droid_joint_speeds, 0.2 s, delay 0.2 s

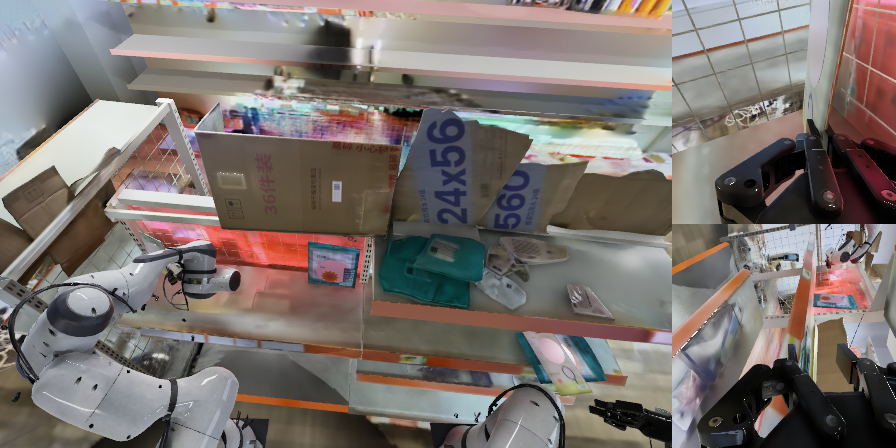R joints 50 -83 -122 -79 -16 67 -35, 123 -763 55, 35 91 -21, 18 16 97, 43. L joints -105 -52 123 -129 139 95 49, 554 690 88, 34 87 -34, 90 -41 -13, 8. Camera -94 75 1138, 65 -1 -76, 2 -100 3

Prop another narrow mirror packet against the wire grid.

[0.04, -0.09, 0.00, -0.13, 0.06, 0.11, 0.09, 0.65, -0.26, -0.24, 0.10, 0.34, 0.03, -0.04, 0.08, 1.00]
